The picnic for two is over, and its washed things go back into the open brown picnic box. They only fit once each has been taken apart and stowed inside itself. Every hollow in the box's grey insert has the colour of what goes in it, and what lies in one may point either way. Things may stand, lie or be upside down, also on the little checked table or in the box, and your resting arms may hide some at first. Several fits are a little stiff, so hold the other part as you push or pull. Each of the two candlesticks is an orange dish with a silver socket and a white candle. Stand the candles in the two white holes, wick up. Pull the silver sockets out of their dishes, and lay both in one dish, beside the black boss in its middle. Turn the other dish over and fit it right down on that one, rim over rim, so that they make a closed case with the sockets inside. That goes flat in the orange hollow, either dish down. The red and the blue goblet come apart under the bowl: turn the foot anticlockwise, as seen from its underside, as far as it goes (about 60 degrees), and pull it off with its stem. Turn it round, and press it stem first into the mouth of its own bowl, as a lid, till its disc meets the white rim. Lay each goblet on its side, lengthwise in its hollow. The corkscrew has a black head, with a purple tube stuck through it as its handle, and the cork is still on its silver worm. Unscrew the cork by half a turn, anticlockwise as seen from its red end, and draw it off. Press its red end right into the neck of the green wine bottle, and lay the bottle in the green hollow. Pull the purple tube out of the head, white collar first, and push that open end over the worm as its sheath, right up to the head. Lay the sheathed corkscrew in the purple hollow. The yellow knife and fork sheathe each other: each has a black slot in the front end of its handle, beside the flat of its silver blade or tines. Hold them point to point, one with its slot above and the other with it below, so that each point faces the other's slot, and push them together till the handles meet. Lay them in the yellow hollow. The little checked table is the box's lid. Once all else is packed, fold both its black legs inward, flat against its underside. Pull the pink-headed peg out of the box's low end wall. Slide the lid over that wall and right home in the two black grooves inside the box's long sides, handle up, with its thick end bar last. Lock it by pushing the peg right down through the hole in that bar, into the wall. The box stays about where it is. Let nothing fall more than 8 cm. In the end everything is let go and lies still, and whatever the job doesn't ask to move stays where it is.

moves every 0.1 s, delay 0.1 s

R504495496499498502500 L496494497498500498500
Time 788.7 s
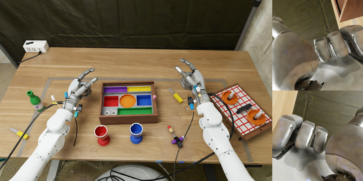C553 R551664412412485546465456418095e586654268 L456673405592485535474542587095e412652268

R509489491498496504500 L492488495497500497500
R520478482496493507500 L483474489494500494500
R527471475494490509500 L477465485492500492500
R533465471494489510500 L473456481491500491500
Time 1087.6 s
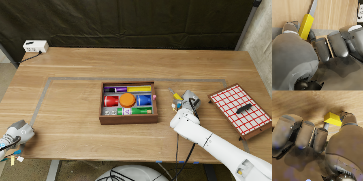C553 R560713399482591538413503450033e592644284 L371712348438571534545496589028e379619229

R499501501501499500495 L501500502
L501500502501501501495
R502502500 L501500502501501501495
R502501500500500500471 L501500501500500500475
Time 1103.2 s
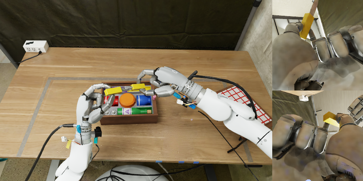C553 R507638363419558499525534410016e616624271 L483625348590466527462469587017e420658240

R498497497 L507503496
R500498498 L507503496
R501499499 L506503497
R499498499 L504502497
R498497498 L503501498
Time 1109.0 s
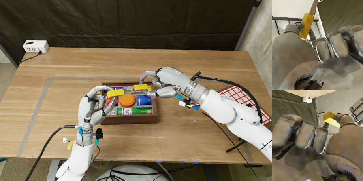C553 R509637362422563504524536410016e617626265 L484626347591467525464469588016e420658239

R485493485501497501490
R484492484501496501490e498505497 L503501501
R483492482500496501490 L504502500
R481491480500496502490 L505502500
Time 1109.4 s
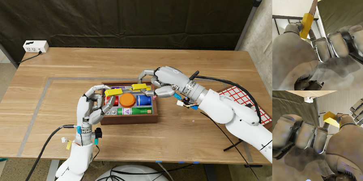C553 R507636362423563506523535409016e617626265 L483625347590465526463469587016e420658239

R480490479501495502490 L507503500
R479489477501495502490 L508505500
R500500500500500500490 L509505499
R500500500 L510506499499501503490
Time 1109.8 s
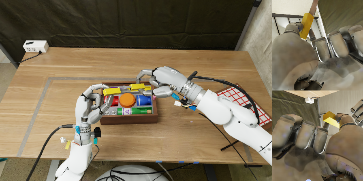C553 R506636362424564506521535409016e617626264 L482624347590464526462469587016e420658239

R498499498 L510506499499501503490
R495495496 L507503498
R495495496 L507503498
R496495496 L507503498
R498496497 L507503498
R500498499 L507503498
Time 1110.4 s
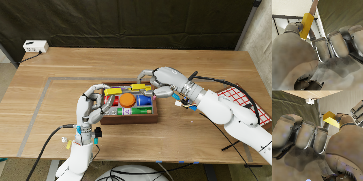C553 R507637362424565506521534408016e617626264 L483625348590466527462469587016e420658239

R502499500 L507503498
R501498500 L505503498
R500497500 L504502498
R499497500 L504501498
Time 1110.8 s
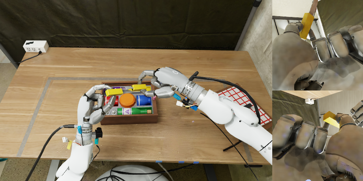C553 R507638362424564506522534409016e616627265 L484626347590467527463469587016e420658239

R499496500 L503501498
R499497500 L503501498
R499497500 L503501498
R499497500 L503501498
R499497500 L503501498
R499497500 L503501498
R501498500 L503501498
R502499501 L503501498
R503500498 L503501499
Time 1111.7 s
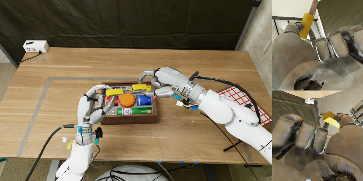C553 R508638362424564505522534409016e616627265 L484626347591467526463469587016e420658239

R503501495499499502490 L502501499
R502502492
R501503490498498502490
R500501491 L498500501
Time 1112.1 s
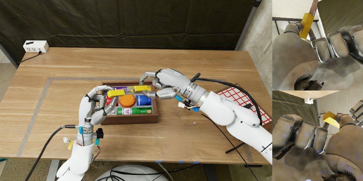C553 R509638361422563504522534408016e617626264 L485626347591467525464468588016e420658239

R498500493 L497500502
R496499493 L496499503
R495498493 L496499503
R495498493 L496499503
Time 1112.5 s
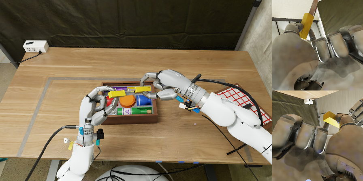C553 R509639361422562504522533408016e617626263 L486626346591468525465468588016e420658239

R495499492 L496500503
R495499492e498505496 L496500503
R494500493e497506497 L496500504
R493500494 L496500504
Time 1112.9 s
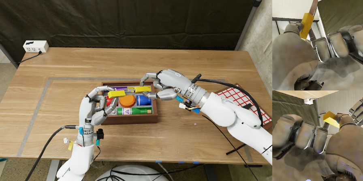C553 R509638360422562504522533408016e617626263 L486626346591467525465468588016e420658239

R494500494 L497500504
R494500495 L497500503
R495499495 L498500503
R496498495 L498500503
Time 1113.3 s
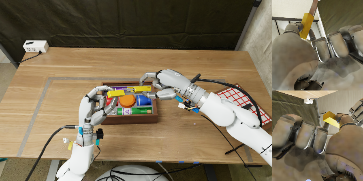C553 R509638361422562504522533408016e616627263 L485626346591467525464468588016e420658239

R497497494 L498501503
R497497493 L498501503
R498496493 L498501503
R498497492 L498501503
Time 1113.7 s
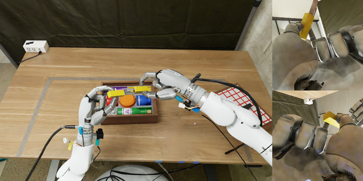C553 R509638361422563504522533408016e617627263 L485626346591467525464468588016e420658239

R497499491 L498501503
R496500491 L497500504
R495501491 L497500504
R493502492 L497500504
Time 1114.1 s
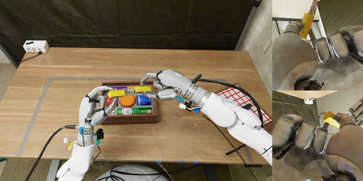C553 R510638360422562504521533408016e617627262 L486626346591467525465468588016e420658239

R492503493 L497500504
R491503494 L497500504
R492502496 L497500503
R493500496 L498500503
